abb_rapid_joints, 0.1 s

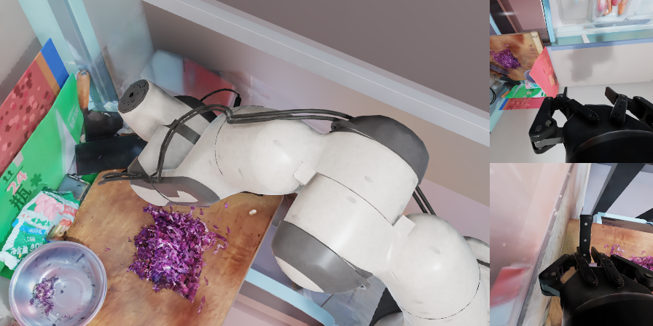R joints 10 26 -22 -118 -3 119 -24, 457 -384 68, -44 -11 -89, -22 97 -1, 31. L joints 3 -64 7 -161 4 127 6, 350 306 399, 50 2 -87, 2 100 3, 88. Camera 204 31 1250, 19 -37 -91, -89 -46 0
T_ROB_R: MoveAbsJ [10.4,25.6,-22.2,-118.5,-2.9,118.8,-24.3], vmax, fine, tool0;
T_ROB_R: g_MoveTo 30.9;
T_ROB_L: MoveAbsJ [2.8,-63.9,6.9,-161.1,4.0,127.4,6.1], vmax, fine, tool0;
T_ROB_L: g_MoveTo 87.6;

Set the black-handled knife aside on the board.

T_ROB_R: MoveAbsJ [10.7,19.5,-23.5,-125.9,-1.5,120.7,-20.7], vmax, fine, tool0;
T_ROB_R: g_MoveTo 0.1;
